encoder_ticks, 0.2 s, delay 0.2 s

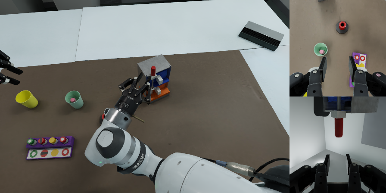R joints 85 23 -30 -108 -85 89 -51, 532 -43 302, 81 -58 12, 58 82 0, 34. L joints -7 -9 13 -99 -28 88 95, 512 380 393, 4 -49 -87, -100 -7 0, 42. Camera 145 -5 810, 51 -5 -86, -10 -99 0
3015,2307,1706,814,1077,3065,1464,34,1972,1946,2192,925,1733,3046,3134,42

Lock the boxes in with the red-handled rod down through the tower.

3014,2316,1704,821,1077,3064,1465,34,1972,1946,2192,925,1733,3046,3134,41
